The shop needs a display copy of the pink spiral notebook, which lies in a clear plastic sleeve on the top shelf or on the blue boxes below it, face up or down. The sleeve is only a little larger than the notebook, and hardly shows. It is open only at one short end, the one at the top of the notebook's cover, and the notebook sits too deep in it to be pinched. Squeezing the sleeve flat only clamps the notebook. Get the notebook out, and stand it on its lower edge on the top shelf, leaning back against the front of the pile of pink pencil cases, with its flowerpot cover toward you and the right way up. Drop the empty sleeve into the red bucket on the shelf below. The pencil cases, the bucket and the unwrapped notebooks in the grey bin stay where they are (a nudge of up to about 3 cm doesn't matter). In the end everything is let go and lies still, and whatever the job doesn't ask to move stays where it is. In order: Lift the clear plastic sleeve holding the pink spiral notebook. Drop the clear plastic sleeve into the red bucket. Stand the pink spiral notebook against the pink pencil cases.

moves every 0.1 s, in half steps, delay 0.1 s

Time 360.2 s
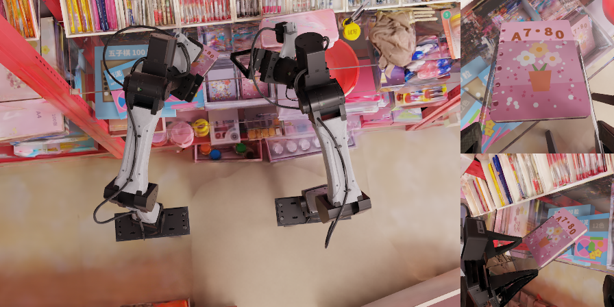C580 R509809360423547544559579519098 L473832357527587541584500446081

R498502504 L498504502
hold
R498504502
R498504502
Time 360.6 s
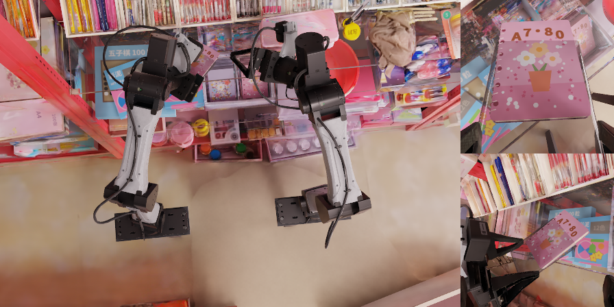C580 R509809360423546544559579520098 L473832357527587541584500446081

R498504502
hold
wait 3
R498500498496504501500 L501494506504502497490
R496500498492506503500 L504484513511502495490
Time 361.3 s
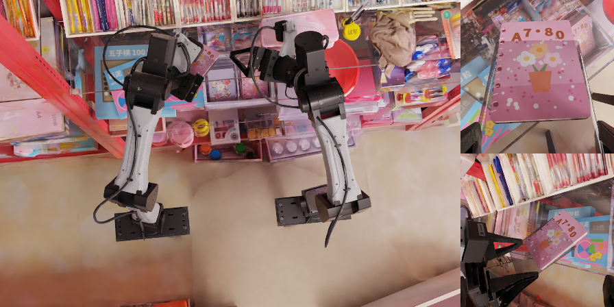C580 R509809360423547544559579519098 L473832358527587541584500446081

R496500498490508503500 L505486509517502490490
R494500497487510504500 L503488506522502487490
R495504495485510504500 L498490498526502483490
R494506497485512504500 L496486487528502483490
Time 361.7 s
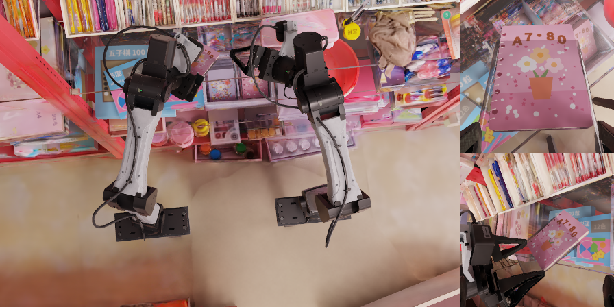C580 R508809361424547545558580514098 L473833359528585544584500445081

R494506497485512504500 L498482488530502482490
R494506497485512504500 L499476490531502480490
R496504498485512504500 L504466497535504476490
R496504498485514504500 L508454503539506475490
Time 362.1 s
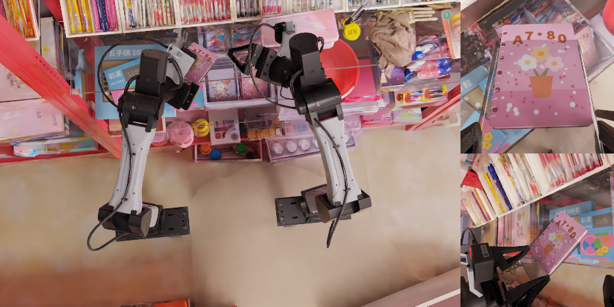C580 R507809360426548546557582506098 L471836356532579552584501446081

R497502496485514506500 L501448506547504478490
R497504496485512506500 L495440509555504483490
R497502496485512506500 L499432506563508496490
R497502496485512504500 L507424505570512507490
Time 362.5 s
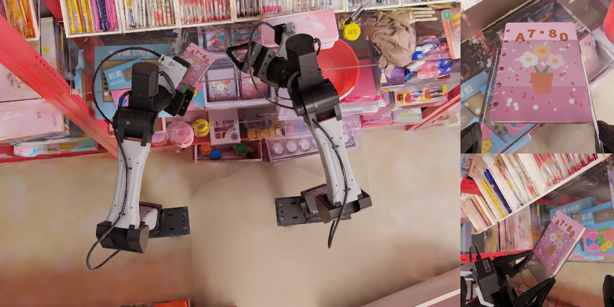C580 R506810360427550547555583498098 L469838354535572560585502448081

R495502495485512504500 L514418502572514521490
R497504496485512504500 L514416502573514531490
R497508496483514504500 L516412500572512537490
R497510496483514504500 L512410499570508539490
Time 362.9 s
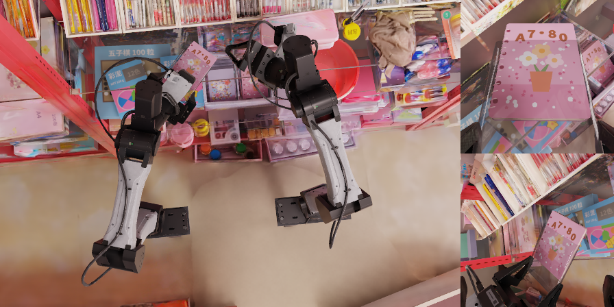C580 R506809360428550548552585491098 L470835352532561573580524445081

R497510496483512504500 L510410497570508541490
R499510496483512504500 L506408497570506541490
R499510496483512504500 L505410495568504541490
R497510496481512504500 L507406493568504541490
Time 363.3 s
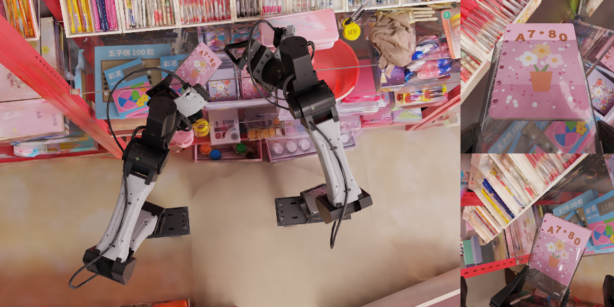C580 R505809360429551549549585483098 L473831349525550583566554447081

R495510495482514502500 L509410489564506536490
R497510496482514502500 L512416485561506532490
R499512494484512502500 L510426485552506521490
R502512496486510502500 L510432485545506512490
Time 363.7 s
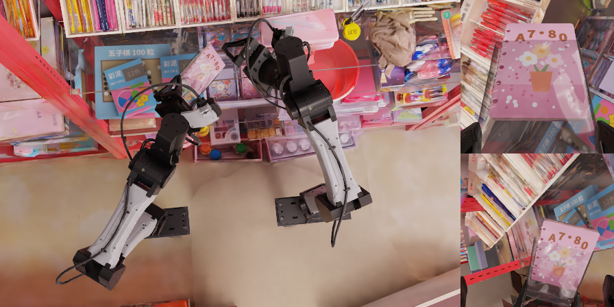C580 R503809359430552549546585476098 L476828347520539590547577456081

R502512496488508501500 L505434493536504500490
R501512494490504499500 L502436496531502494490
R501510494492502497500 L500436498526502489490
R501510494494502497500 L502440496524502487490
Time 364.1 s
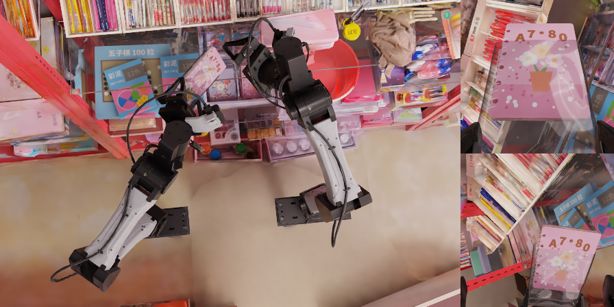C580 R503809359431553550544585471098 L476827346519534592538584462081

R502508496 L505442495522502485490
R502508496 L505442495522502485490
R502506498 L504448497520502484490
L502460500516502488490
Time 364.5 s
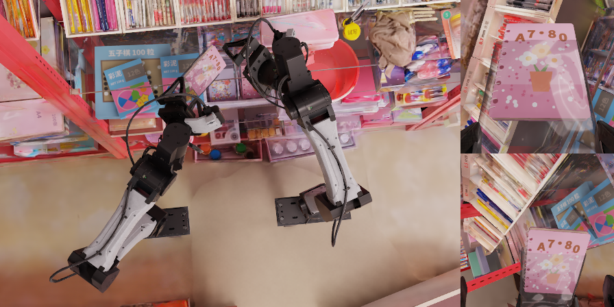C580 R503810359432554549545584469098 L477823345520529594540585465081

L504476502509502491490
L504490502
L504500502
hold
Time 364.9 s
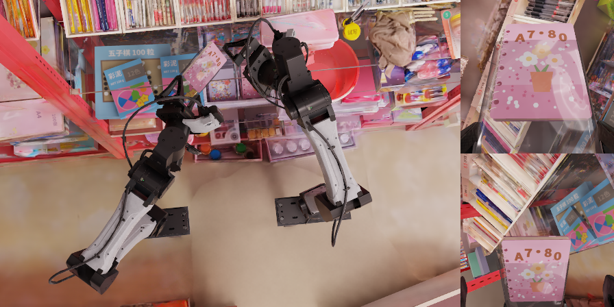C580 R503810359432555549545584469098 L477819345521522595544585471081

L502504500
L502504500
L502504500
hold
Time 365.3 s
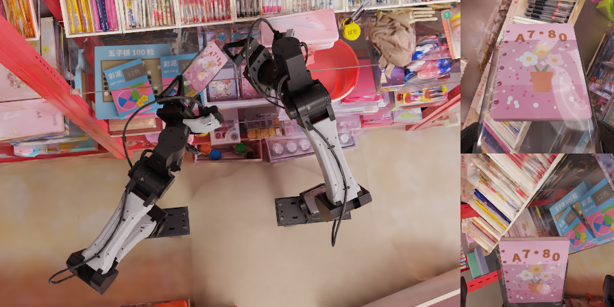C580 R503811359432555549545583469098 L477819345522522595544585470081

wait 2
R500496498
R477510505
R458520511500500502500
R448524516
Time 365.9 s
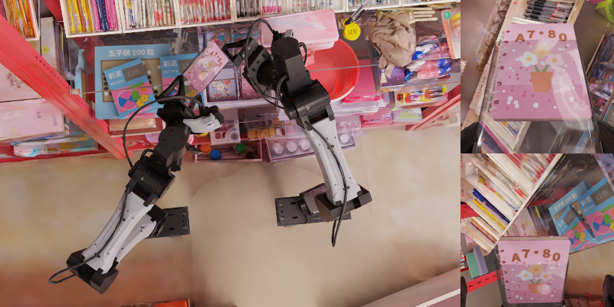C580 R502812359432556548546583468098 L477819345522522595544585470081

R463512520503504504500
R472510531503506504500
R475512535504506502500
R474514533
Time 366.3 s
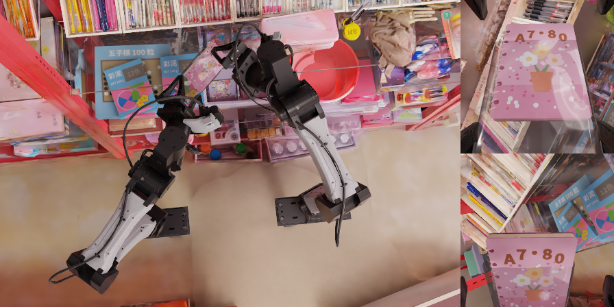C580 R497815359432555548545583469098 L477819345522522595544585470081

R472518531
R476518529
R478514528
R479514526
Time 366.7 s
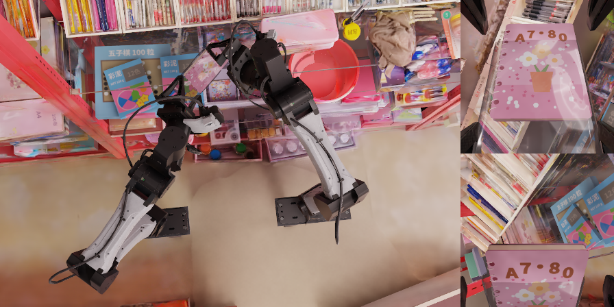C580 R494817361432555549545584469098 L477819345522523595544585470081

R479516524
R479516524
R483512522
R488510519
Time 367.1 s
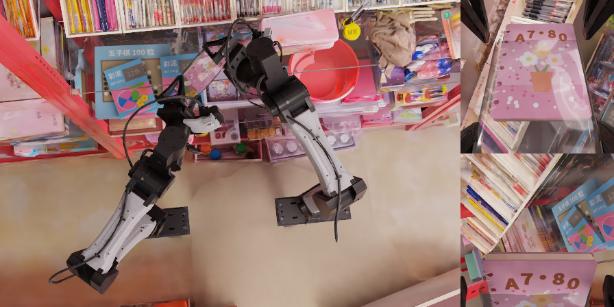C580 R492818363432555549545584469098 L477819345522523595544585470081

R490508515
R492506513
R492508513
R492508513
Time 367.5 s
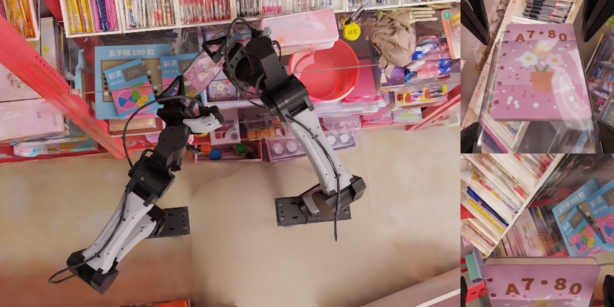C580 R492818363432554549545584469098 L477819345522523595544585470081

R493508511
R495506507
R498502504
hold
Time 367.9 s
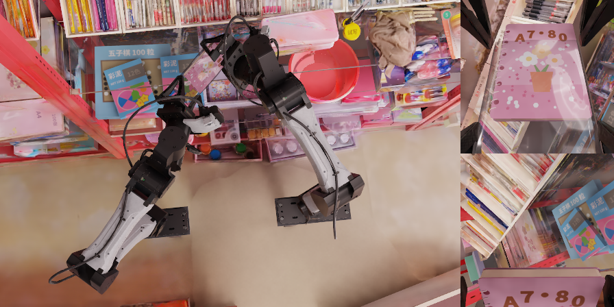C580 R491820365432555549545584469098 L477819345522523595544585470081

hold
hold
hold
R500500500498500500465
R500500500498500500465
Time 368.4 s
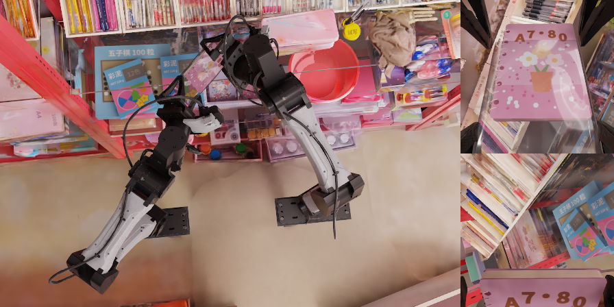C580 R491819365432554550545584469090 L477819345522523595544585470081

R500500500500500500481
R500498498500500500488
R500496498500500500488
R500496498500500500488
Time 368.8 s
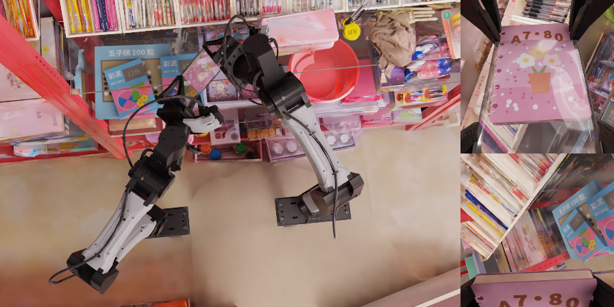C580 R490820365432555550545584468075 L477819345522523595543585469081

R506496503 L477500471
R509496507 L455502444
R513496512 L435504419
R512496514 L426506410
R525500509510500485490 L474546432493508495490
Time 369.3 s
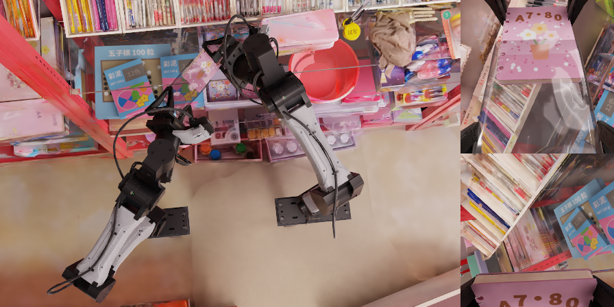C580 R490819365431554549543584468075 L470819337521522595545584471081

R534504502520500470490 L522586456485514490490
R543506497527500457490 L563596478474524479490
R545498493534500452490 L584594492465526472490
R548484490538498452490 L585572496462526463490
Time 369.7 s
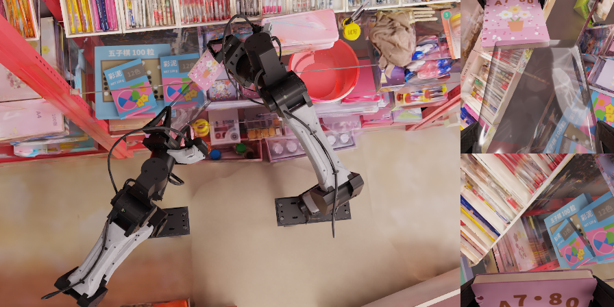C580 R494821367439559553553580473075 L471829329530526592547580462081

R548476484540498453490 L593566495463530459490
R559472479540496453490 L602568492461536457490
R565472476540494455490 L608568489461540455490
R581480478538494454490 L610564487461540453490
